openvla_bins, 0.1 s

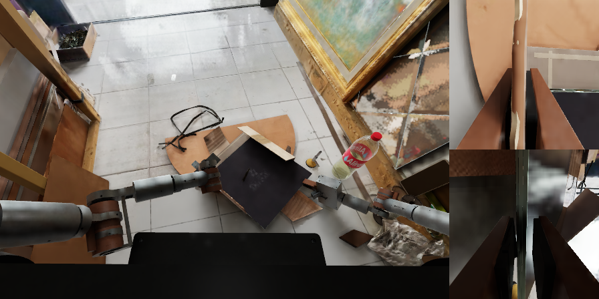R 373 154 972, -66 -27 70, -33 -73 -59, 10. L -104 105 965, -18 20 96, 66 -70 27, 3. Base. Camera 962, -1 -53 -85

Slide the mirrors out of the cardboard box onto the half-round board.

128 128 128 128 127 128 0 125 124 130 127 127 129 0 128 128 128
